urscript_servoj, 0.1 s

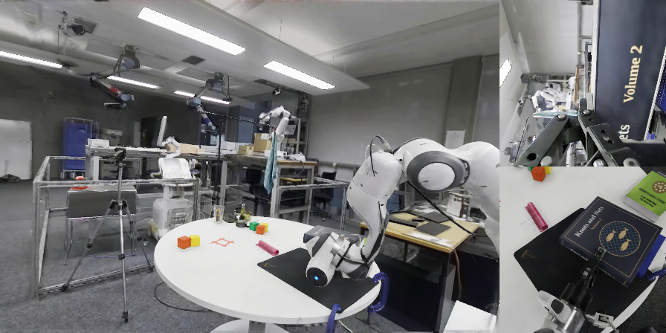R joints 43 46 -24 -117 -79 104 67, 580 -76 151, 34 -94 1, -1 -2 -100, 49. Camera 68 939 549, 73 -67 -7, -67 -74 8
servoj([0.7461, 0.7998, -0.4223, -2.0487, -1.3860, 1.8181, 1.1652])
rq_move(113)

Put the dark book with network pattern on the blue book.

servoj([0.7144, 0.7790, -0.4265, -2.0757, -1.3931, 1.8446, 1.1882])
rq_move(174)
